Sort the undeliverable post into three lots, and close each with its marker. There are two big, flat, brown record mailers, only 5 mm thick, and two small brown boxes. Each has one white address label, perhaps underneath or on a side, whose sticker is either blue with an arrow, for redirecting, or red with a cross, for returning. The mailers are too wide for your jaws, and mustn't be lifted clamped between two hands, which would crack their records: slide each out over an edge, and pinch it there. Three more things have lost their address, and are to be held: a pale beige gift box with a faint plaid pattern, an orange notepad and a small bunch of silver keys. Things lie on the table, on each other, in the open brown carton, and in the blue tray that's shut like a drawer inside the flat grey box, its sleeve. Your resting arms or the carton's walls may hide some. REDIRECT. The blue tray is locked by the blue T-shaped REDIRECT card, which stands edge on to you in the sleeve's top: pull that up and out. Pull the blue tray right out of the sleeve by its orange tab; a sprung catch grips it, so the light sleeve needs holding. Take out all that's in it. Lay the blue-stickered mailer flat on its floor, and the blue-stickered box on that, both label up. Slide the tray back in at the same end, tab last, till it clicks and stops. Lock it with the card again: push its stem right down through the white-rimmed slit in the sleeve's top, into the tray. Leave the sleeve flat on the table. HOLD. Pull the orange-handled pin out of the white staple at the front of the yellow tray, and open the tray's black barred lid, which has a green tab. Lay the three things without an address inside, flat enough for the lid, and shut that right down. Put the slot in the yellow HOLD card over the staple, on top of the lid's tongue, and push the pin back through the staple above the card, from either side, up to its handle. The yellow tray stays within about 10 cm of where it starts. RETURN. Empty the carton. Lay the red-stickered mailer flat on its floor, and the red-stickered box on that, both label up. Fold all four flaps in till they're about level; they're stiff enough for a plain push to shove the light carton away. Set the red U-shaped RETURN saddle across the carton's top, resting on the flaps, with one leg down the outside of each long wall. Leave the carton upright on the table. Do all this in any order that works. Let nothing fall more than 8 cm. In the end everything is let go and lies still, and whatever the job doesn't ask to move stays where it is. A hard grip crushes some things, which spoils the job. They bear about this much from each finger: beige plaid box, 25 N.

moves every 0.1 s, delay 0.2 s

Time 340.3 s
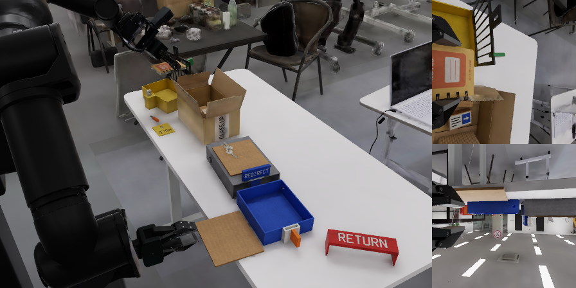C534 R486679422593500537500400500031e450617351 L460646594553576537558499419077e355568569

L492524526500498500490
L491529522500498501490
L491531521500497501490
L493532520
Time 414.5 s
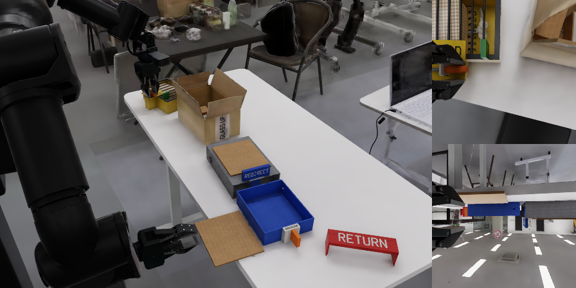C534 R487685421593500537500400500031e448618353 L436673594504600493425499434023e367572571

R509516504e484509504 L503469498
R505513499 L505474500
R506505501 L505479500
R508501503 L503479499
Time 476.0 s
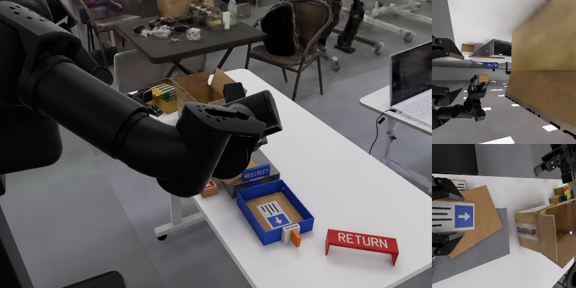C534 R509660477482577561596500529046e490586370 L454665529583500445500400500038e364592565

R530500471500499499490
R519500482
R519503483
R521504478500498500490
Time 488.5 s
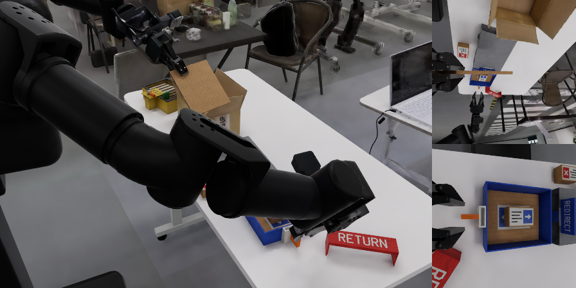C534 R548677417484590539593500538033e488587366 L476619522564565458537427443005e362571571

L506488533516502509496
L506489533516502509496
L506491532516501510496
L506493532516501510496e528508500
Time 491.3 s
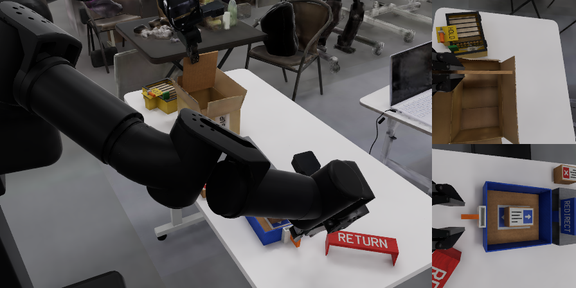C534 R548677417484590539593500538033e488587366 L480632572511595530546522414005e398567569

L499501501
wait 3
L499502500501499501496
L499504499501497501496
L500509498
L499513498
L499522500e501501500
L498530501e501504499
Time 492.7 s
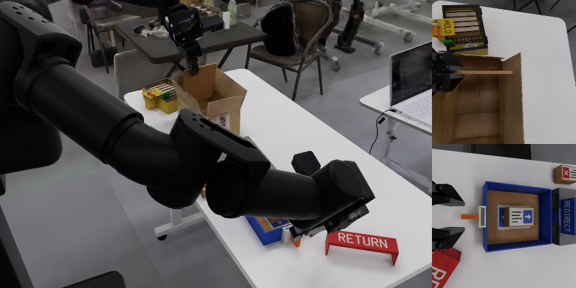C534 R548677417484590539593500538033e488587366 L479647574510594532548523416005e399570569

L500519501
L498522500
L498513499
L500509497503501502496
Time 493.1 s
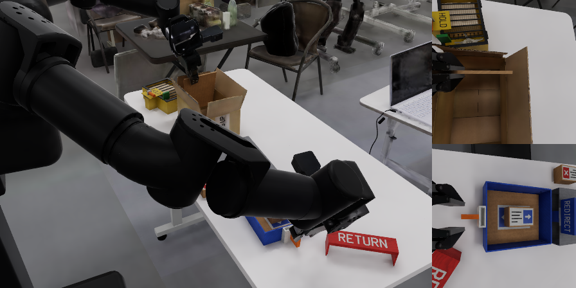C534 R548677417484590539593500538033e488587366 L478654575510594532548523416005e400573568

L502509497506501504496
L502511495506500504496
L502509496505500503496
L501507497505500503496
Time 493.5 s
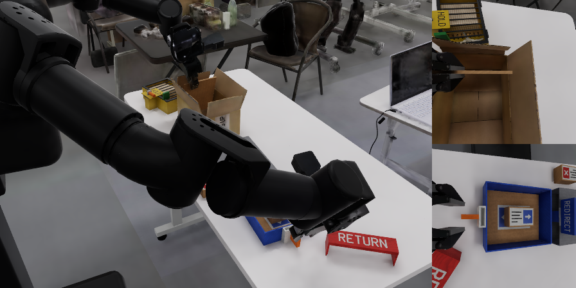C534 R548677417484590539593500538033e488587366 L479658574506592538547531417005e403575567

L502507496506500503496
L502507496506500504496
L501507495506501504496
L501505497503500502496
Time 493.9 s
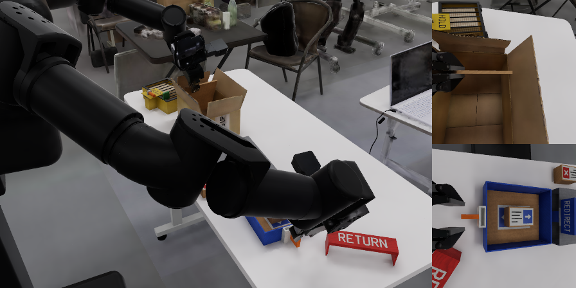C534 R548677417484590539593500538033e488587366 L479660573502589546545540420005e407577565

L500503498
hold
hold
hold
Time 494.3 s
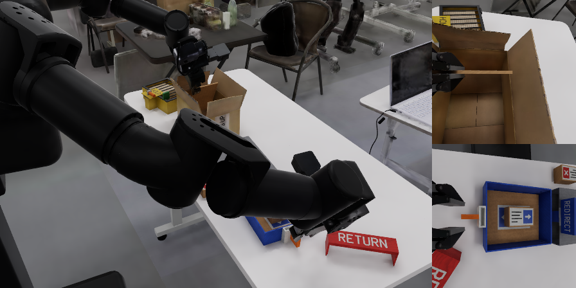C534 R548677417484590539593500538033e488587366 L480661572501588548545543422005e409578564

hold
L499500501500500500514
L498500502500500500506
L497499503500500500514
L497498505500500500509
L503502495499500499506
L509506486497500498500
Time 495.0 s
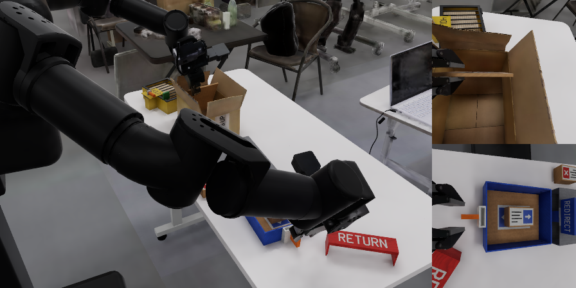C534 R548677417484590539593500538033e488587366 L479661573500588548545543422016e409578564

L511509480496501498500e511500495
L512509480497501498500e511500494
L511509482498501499500
L511511482496500498500
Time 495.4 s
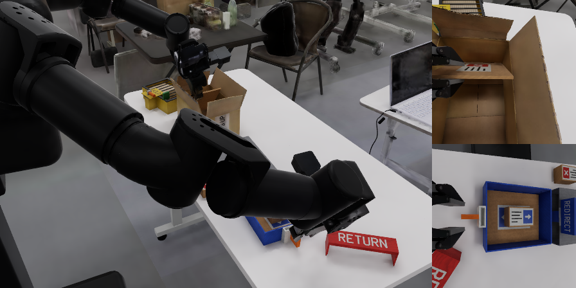C534 R548677417484590539593500538033e488587366 L482665567503590544546538420019e411579562

L509515482496500498500
L509515483496500498500
L506509489
L505508493
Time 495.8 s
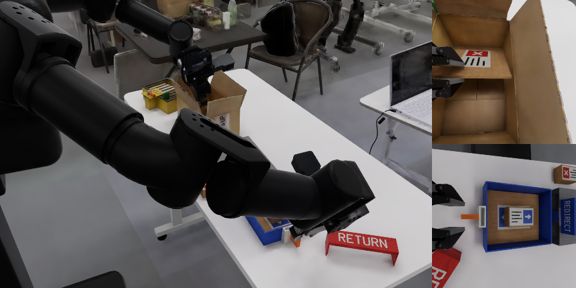C534 R548677417484590539593500538033e488587366 L486670560505592539547533418019e414581560

L505510493498500499500
L505511491497501498500
L503506496
L503505496
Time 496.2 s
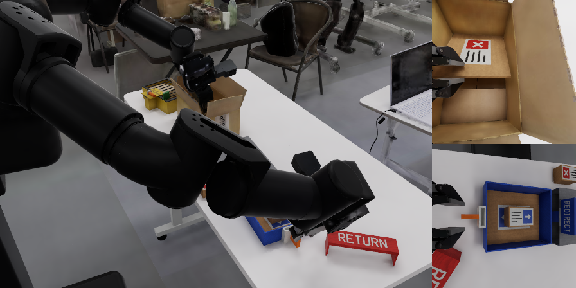C534 R548677417484590539593500538033e488587366 L488674557507593537547529417019e416583558

L503505496499500499500
L503505495
L503505496499500499500
L503504496
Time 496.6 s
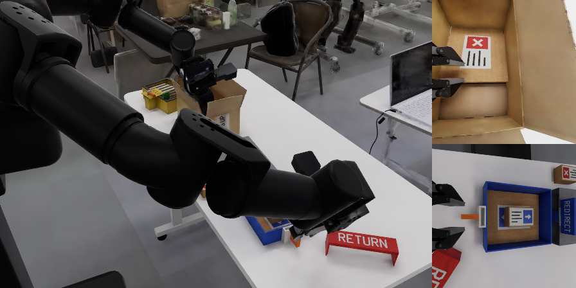C534 R548677417484590539593500538033e488587366 L489676556508593536547528417019e416584557

L502500497
L502496497
L502496498
L502497498
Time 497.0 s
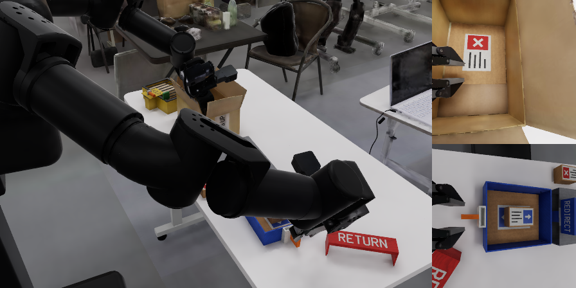C534 R548677417484590539593500538033e488587366 L489677554508593535548528416019e417585557

L502497499
L502497499
L502497500
L502497500
L502498500
hold
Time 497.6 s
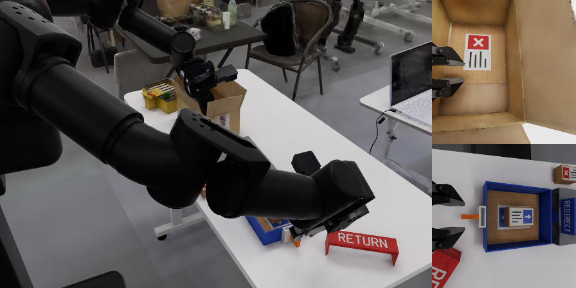C534 R548677417484590539593500538033e488587366 L489676554508593535547527416019e417585557

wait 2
L499486497
L499472493
L500460490499500499500
L500456488
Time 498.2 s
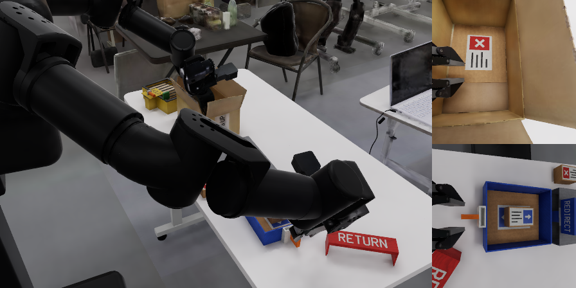C534 R548677417484590539593500538033e488587366 L489671552508593535547528416019e416583558

L501450484498501499509
L502446480497501499509
L503449476498501498512
L503454472498501498508
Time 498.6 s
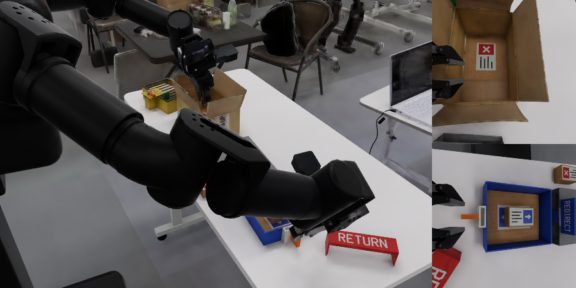C534 R548677417484590539593500538033e488587366 L488652545507594532547525415026e414576561

L502471467497502499521
L503483466497502498518e510484497
L501491466496502499512e511483496
L500494468498502499519
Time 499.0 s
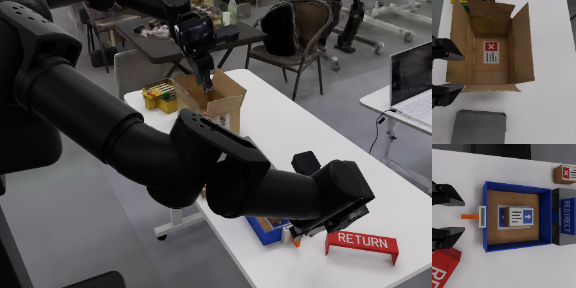C534 R548677417484590539593500538033e488587366 L489639532510596527547520414046e416571561

L500499465497501499517
L499502461496502500512
L499502474e511489493
L499502474498501500512e512485492
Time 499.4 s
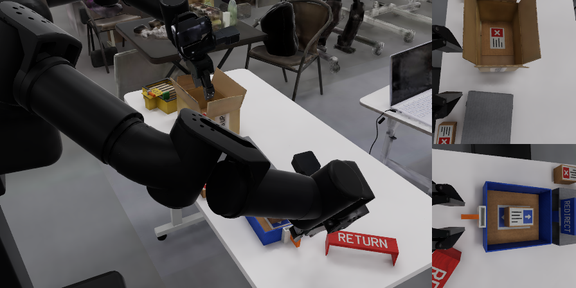C534 R548677417484590539593500538033e488587366 L490637519512597523545515412064e420568559

L501500471498501499512
L500501463497502499509
L499501475
L498502473497501500510e512491490
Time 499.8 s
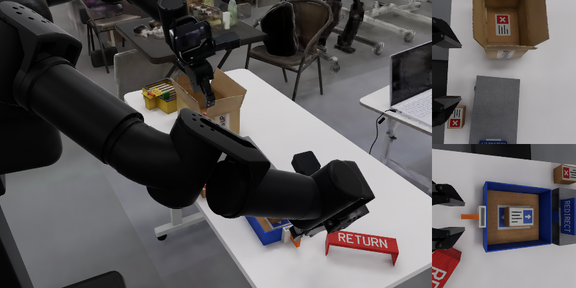C534 R548677417484590539593500538033e488587366 L490637507513597519545511411075e425565555

L499503468496501500510e515490487
L500502464497502499507
L500502477
L499512478498501500506
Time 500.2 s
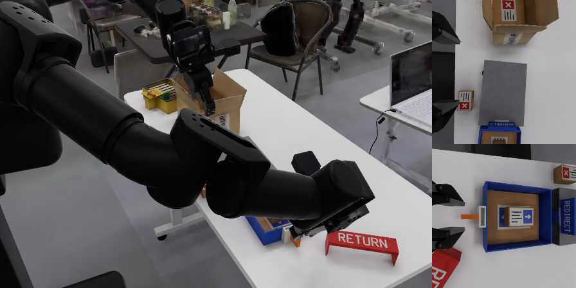C534 R548677417484590539593500538033e488587366 L490638495514598514544507410084e430564551

L499520475498501500506e512506486
L498521475498502500500e512505486
L498526484
L500533488499500500500
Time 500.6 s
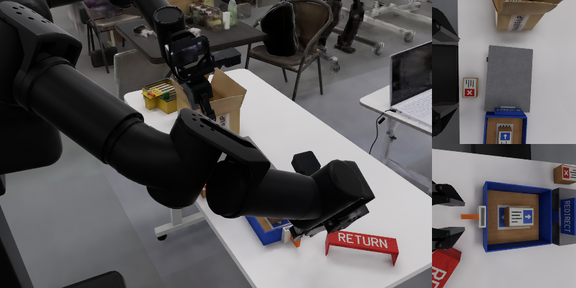C534 R548677417484590539593500538033e488587366 L490643485515598511542504409090e434567546

L497539488
L497525493
L497525493
L500531492499500500500
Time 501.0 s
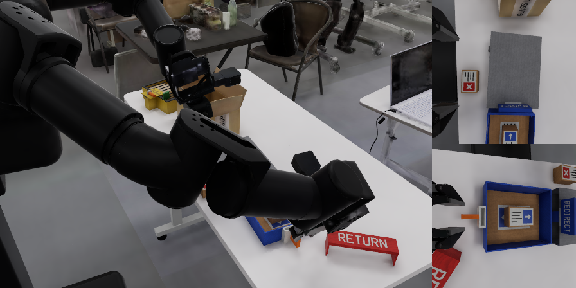C534 R548677417484590539593500538033e488587366 L490655481515598510542503409090e437572541

L496538491
L497528494
L497523494499501500500
L499521495
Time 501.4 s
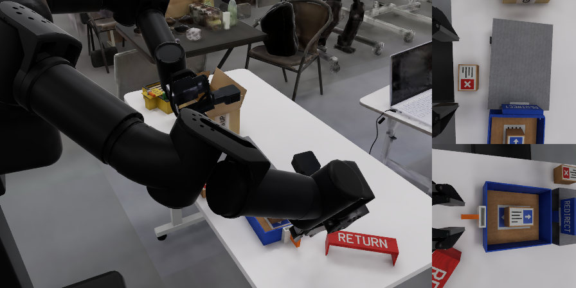C534 R548677417484590539593500538033e488587366 L490665478515598509542502409090e438578538

L497521496e497519494
L498517496e497519495
L498514495
L499510496
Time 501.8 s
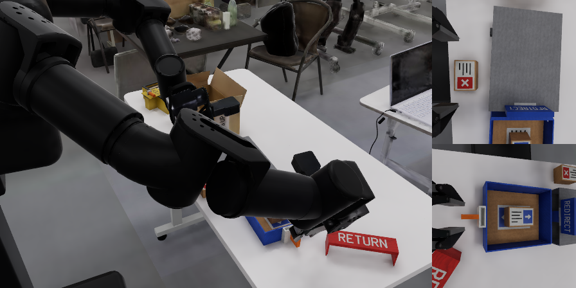C534 R548677417484590539593500538033e488587366 L490673476516598508541501409090e438582536

L499509497
L499509498
L499510498
L499509498e496513498
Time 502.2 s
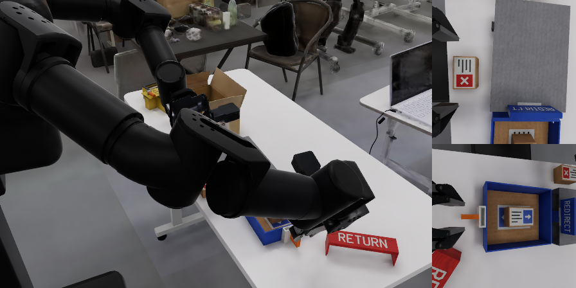C534 R548677417484590539593500538033e488587366 L490676475516598508541501409090e438586534

L498507498e495513500
L497504498
L499502501
L500501502
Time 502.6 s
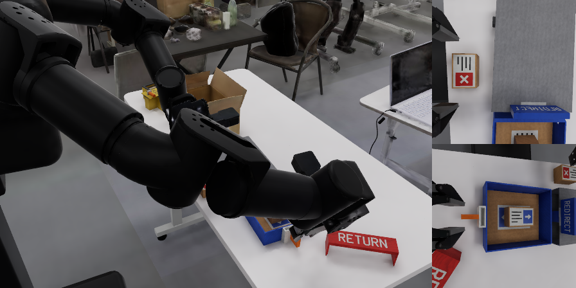C534 R548677417484590539593500538033e488587366 L490678474516598508541501409090e437589533

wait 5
L501512501
L501521502499499500500
L499519501
L499515500
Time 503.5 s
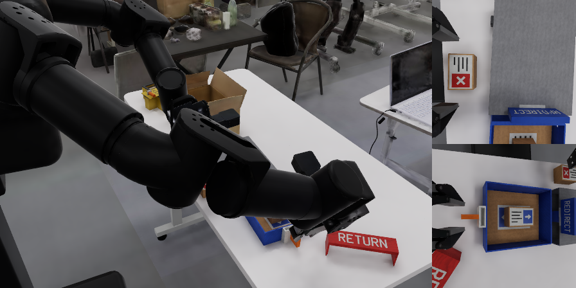C534 R548677417484590539593500538033e488587366 L491682475516598507542500409090e437591533

L501514499e496514495
L500514499e494515495
L499511498
L501507499
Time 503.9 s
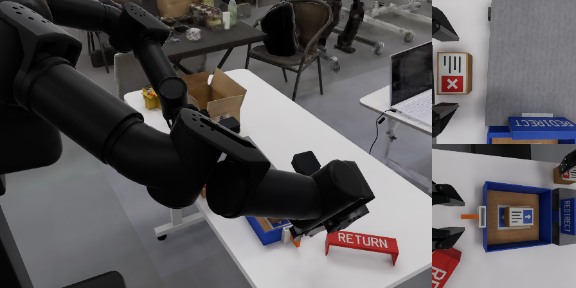C534 R548677417484590539593500538033e488587366 L491688476516598508542500409090e436594531

L501506498
L501507499
L500508499
L500508499e495510496
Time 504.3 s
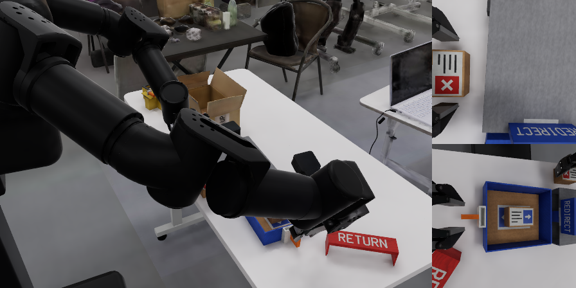C534 R548677417484590539593500538033e488587366 L492690476516598507542500409090e435597530

L499505498500501500460e495509498
L499502497499500501460
L500500500500500500467
L500500500500500500483
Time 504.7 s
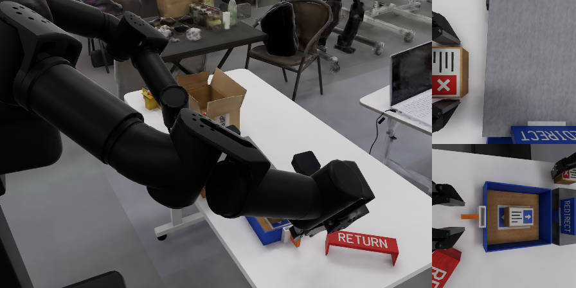C534 R548677417484590539593500538033e488587366 L492692476516598507541500409066e434599529

L500500499500500500483
L500500499500500500483
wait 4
L500488500
L500477500
L503460506
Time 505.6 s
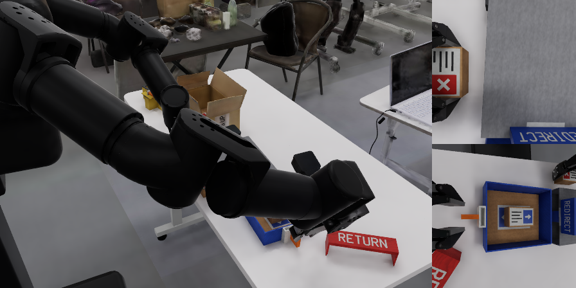C534 R548677417484590539593500538033e488587366 L491691476515599508541501409066e434598530

L504450512
L505444517e493480527
L504443518e492479527
L503443518
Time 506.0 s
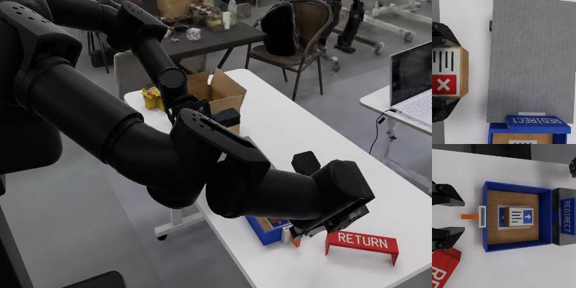C534 R548677417484590539593500538033e488587366 L491674480515599508541501409066e433592537

L504442519499499498490
L504446522
L503451525
L502465531500499499490e490467521
